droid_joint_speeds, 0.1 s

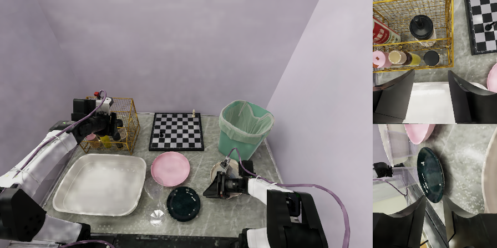R joints -3 81 27 -16 -59 9, 202 -167 61, 22 84 -49, 13 -52 -84, 29. L joints -3 84 76 -31 -2 5, 414 292 233, 79 -2 -61, -9 -99 -9, 57. Camera -99 -64 803, 70 0 -71, 3 -100 2

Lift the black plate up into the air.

[0.15, 0.24, -0.34, 0.87, 0.07, 0.28, 0.67, 0.00, 0.00, 0.00, 0.00, 0.00, 0.00, 0.33]
